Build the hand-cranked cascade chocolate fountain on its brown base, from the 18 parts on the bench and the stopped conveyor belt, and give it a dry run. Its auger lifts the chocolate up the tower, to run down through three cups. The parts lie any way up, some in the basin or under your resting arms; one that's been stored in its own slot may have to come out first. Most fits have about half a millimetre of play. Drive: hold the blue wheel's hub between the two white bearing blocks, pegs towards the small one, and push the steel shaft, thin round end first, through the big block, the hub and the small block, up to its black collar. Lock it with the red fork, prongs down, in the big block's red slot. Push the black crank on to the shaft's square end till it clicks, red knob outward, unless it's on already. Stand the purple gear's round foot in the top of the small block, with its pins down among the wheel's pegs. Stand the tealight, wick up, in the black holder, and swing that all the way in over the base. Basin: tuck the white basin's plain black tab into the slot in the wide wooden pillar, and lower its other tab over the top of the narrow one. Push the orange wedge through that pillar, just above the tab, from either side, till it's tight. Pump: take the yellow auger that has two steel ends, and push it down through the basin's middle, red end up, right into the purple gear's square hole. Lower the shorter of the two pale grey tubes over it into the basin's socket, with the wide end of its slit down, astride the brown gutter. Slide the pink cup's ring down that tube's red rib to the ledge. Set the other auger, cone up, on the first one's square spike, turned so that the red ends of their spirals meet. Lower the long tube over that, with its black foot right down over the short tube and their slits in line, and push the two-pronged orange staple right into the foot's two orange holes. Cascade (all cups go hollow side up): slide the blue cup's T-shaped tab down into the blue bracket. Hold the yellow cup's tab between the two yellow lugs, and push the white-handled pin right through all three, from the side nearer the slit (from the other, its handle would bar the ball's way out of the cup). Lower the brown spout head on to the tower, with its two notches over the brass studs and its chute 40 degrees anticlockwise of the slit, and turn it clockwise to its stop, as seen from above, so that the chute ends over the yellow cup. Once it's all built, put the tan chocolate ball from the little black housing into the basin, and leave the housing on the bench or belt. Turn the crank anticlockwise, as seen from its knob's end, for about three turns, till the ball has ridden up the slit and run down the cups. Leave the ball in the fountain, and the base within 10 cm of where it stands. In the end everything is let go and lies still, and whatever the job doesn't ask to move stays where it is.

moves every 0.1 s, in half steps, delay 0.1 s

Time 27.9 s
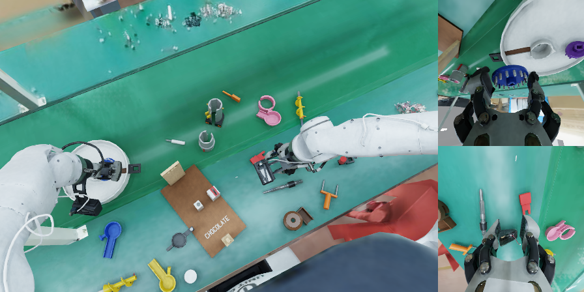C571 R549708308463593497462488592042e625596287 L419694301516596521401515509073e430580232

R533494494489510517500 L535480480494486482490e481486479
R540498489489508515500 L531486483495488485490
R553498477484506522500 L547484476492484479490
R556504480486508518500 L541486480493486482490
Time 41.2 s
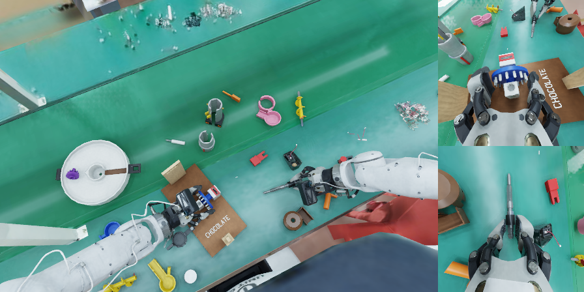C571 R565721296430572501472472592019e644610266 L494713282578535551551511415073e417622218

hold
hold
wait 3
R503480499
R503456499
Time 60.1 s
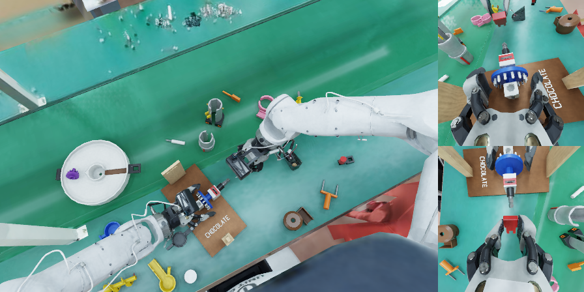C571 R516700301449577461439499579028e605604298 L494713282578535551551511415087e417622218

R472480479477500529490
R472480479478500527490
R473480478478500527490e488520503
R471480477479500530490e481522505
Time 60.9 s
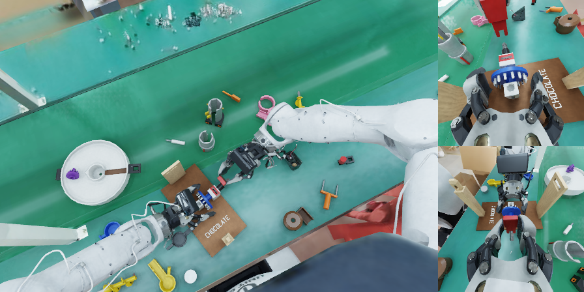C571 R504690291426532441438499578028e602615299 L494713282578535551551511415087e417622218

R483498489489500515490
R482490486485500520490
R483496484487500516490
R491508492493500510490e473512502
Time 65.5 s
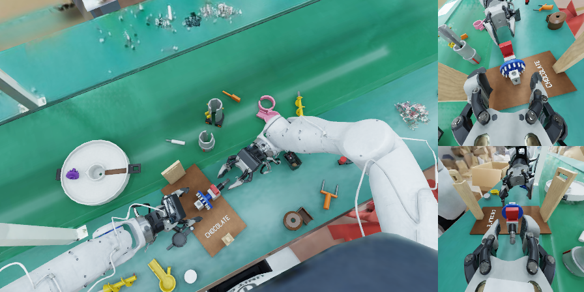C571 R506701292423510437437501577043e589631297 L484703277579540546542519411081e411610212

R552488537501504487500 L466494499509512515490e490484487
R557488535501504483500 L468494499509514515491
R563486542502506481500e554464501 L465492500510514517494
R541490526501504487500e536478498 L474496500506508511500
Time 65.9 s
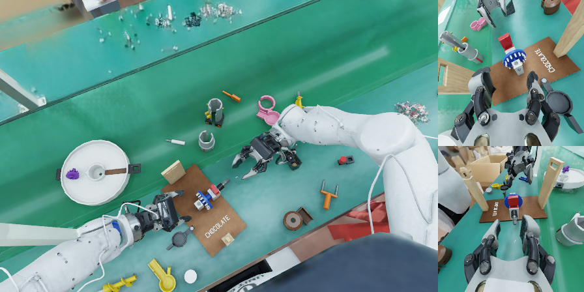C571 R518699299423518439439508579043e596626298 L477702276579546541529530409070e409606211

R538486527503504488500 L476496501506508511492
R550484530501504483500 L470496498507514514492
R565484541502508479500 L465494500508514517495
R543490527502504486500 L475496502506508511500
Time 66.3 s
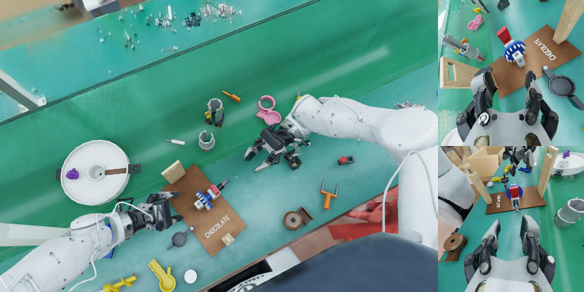C571 R527697305424528441443514581043e603620297 L472702276578551536519537409063e409602211

R543488522501504487500 L475496502503510512493
R554488525503506484500 L470496500506514516493
R568488533504508480500e523452497 L465494505507514518495
R544490523501504487500e503460503 L477496503504510510500
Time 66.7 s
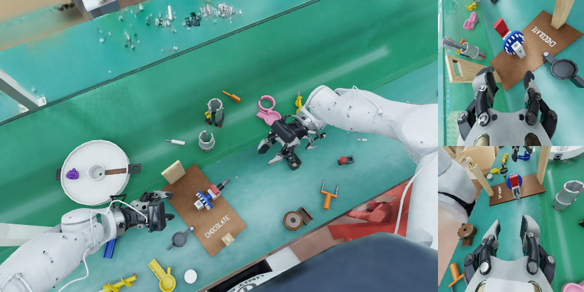C571 R538696310425537445448520583043e609615296 L466701276575558532507541409057e409599211

R547492518503504488500 L478496506503510512495e499490497
R559494519504506484500 L472496504506512518500e499486497
R573492522503510482500 L467490510507512518500
R546492515503508488500 L476494505504510510500
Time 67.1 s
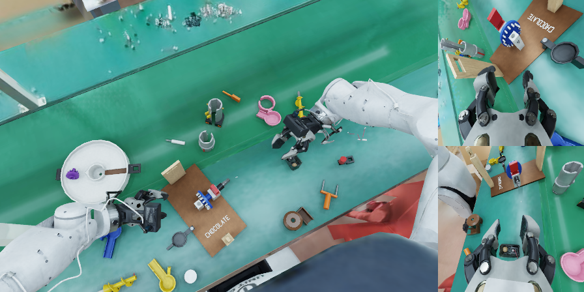C571 R549695314427545448454523586043e612608296 L461700277571565528495545411052e409596211

R548494510505506489500 L476496505503510512500
R561494509505508487500e521462487 L470498505504512517500
R575496512504512484500e526460485 L466494507505514519500
R551496507503508488500 L478496506503510512500
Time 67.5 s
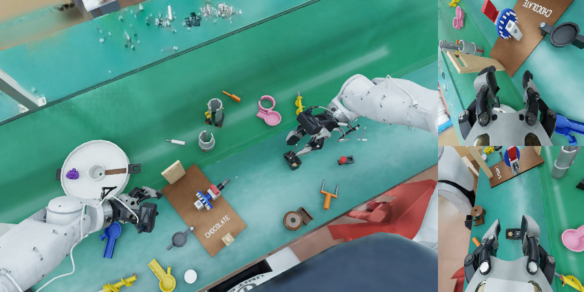C571 R563694317430555455462525589043e617600293 L454699278565572524481546413052e410592212

R549498501506508492500 L478494506503510512500
R559498499507508490500 L472496505504512517500
R574500501507512488500e527468477 L467494510505514519500
R545498502505508493500e502470494 L477496508503510514500
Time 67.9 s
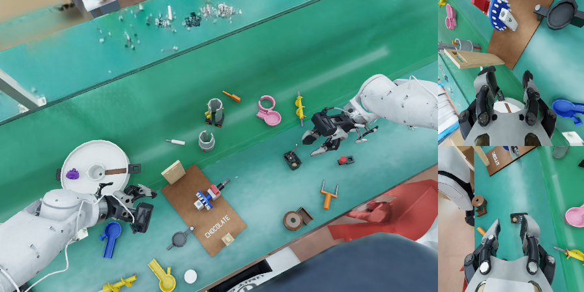C571 R573694317432561460468524592043e622596289 L450699279560577521471546416052e411589213

R550502500506506492500 L477496508503508514500
R561504500509506489500 L471496507504512517500
R574508499510510487500 L466494509503514519500
R546502500507506494500e494474498 L477494508501508513500
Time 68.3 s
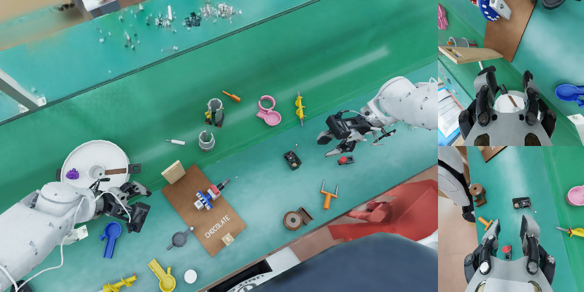C571 R585695317435568467475522594043e625592286 L445698280553583518459544420052e413586215

R546506500509504495500e482474506 L477496508503508514500
R564514497510502487500 L471498507504512517500e504492502
R576520495511506485500 L467496510503514519500e505490504
R546510500508504492500 L478494510503510512500
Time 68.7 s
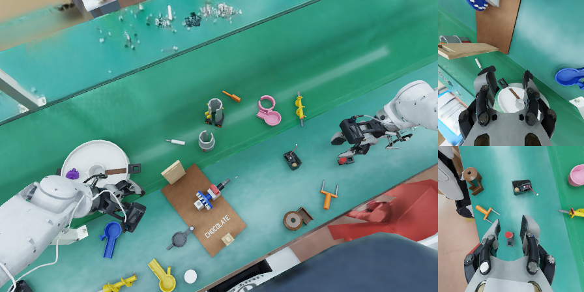C571 R597698317439575474479516596043e626588285 L439698282544588516448540424052e414584216

R544514499509502493500e495492502 L478492510503510512500
R558522503514500488500e495494502 L470496509504512517500
R573530496513498484500 L464494513503514519500
R546518498510500491500 L476496510501510513500
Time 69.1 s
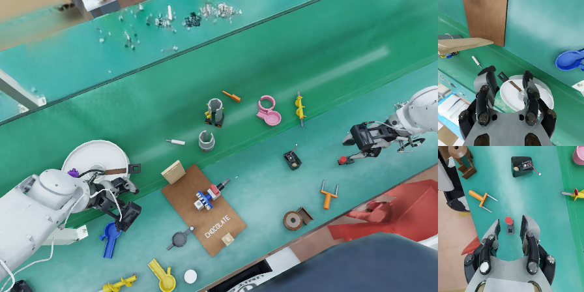C571 R610702317445582482480508598043e627587284 L433696284534593514436534431052e416582218

R543522501509500493500 L476496510503510514500
R553532503513498490500 L466498509504514517500
R565542500514498487500 L460498513505516519500
R538526497508498492500 L475498507502508512500
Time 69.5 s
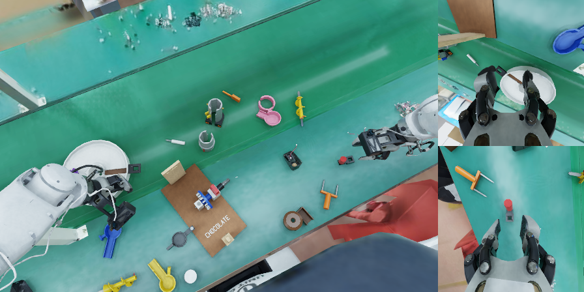C571 R620708318451587489479500598043e630589282 L427696286525596514427528438052e418580220

R513532495504500495500 L467498510502512516500
R501546498 L448500515504520526500
R498532495 L437498521505524528500
R499512497 L435500520504526528500
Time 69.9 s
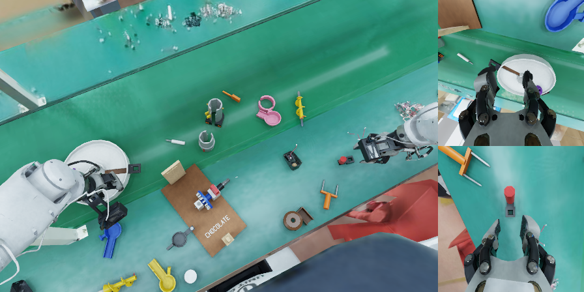C571 R622715317453588491479499598043e631593282 L418696289512598514416517448052e421579223

L430504520504526528500
L430508520504526528500
L429510518504524528500
L429510518502524525500
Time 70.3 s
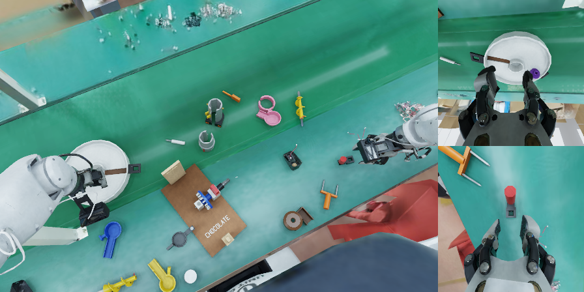C571 R622715317453588491479499598043e631594282 L405696293496599516407503464052e423580226

L455508509500516515500
L454510511500516515500
L443512517502522520500e499524508
L455510509502514516500e497520503
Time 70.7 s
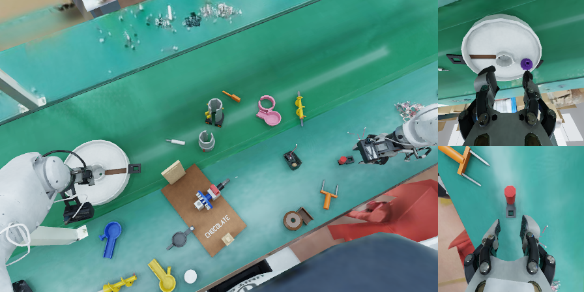C571 R622715317453588491479499598043e631594282 L392698297483597519403487480052e425583229

L465512507502512512500
L462514512501514513500
L461514510501512513500
L471514507500512511500
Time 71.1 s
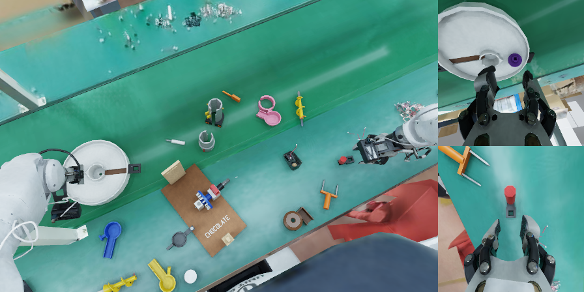C571 R622715317453588491479499598043e631594282 L386699299477595522403480487052e425587230

L479516504499508506500
L488518503
L493518501
L495516502
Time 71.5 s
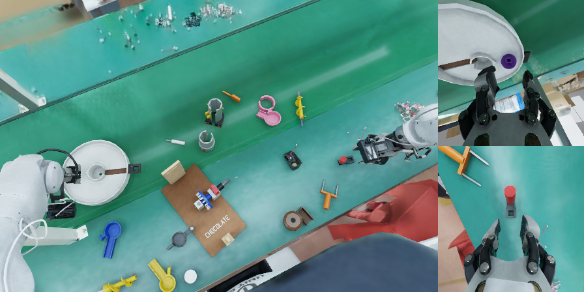C571 R622715317453588491479499598043e631594282 L382702300475594524403476491052e425591231

L497516501499502502500
L497516501
L497516503
L496510500
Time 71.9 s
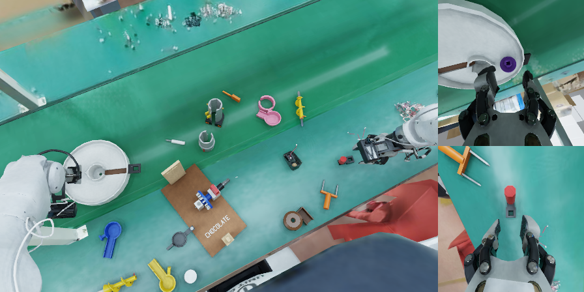C571 R622715317453588491479499598043e631594282 L381705301474594524404475492052e426594232

L501506498
hold
hold
R494512498
R489524495502502501500
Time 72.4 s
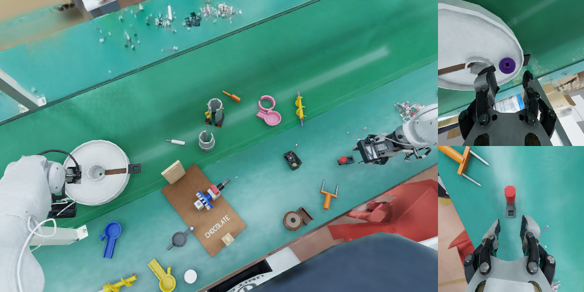C571 R621715318453588491479499598043e632594282 L381705301474594524404475492052e426595232

R487524495
R490514493
R491512496
R493514497
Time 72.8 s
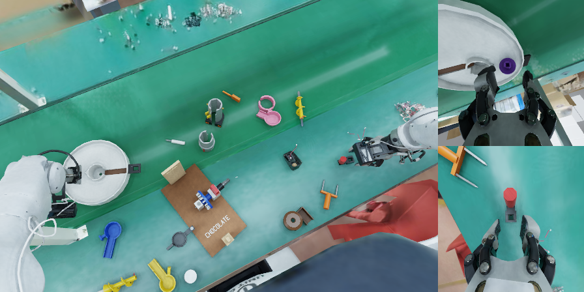C571 R620719317453588492480498598043e632597281 L381706301474594524404475492052e426595232

R493514497
R494514499
R494514499
R496514498
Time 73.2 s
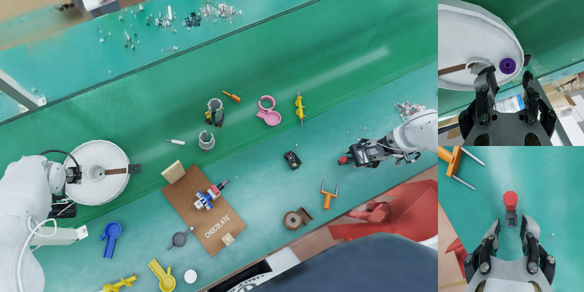C571 R618722317453588492480498598043e632599282 L381706301474594524404475492052e426595232

R496508498
R498502499500502500460
R497500501500502500460
R498500499500500500470
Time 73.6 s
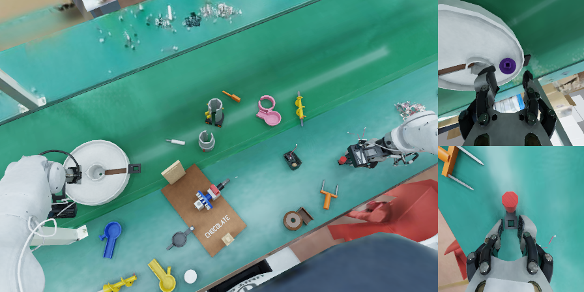C571 R618723317453588492480498598028e632599282 L381706301474594524404475492052e426595232

R498500499500500500476
R498500499500500500476
R498500499500500500476
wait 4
R499474497
R499450497
R471436503490510502490
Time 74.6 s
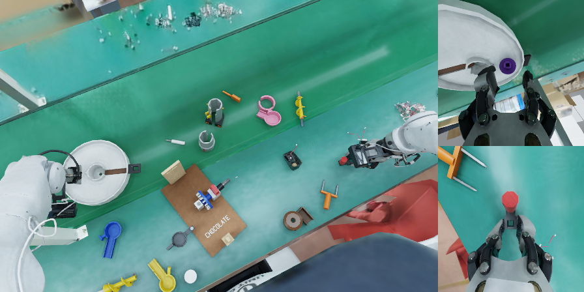C571 R618721316453588492481498598025e632597281 L381706301474594524404475492052e426595232

R443436502480520507490
R428456500479522508490
R427478497477522508490
R448490495484514506490
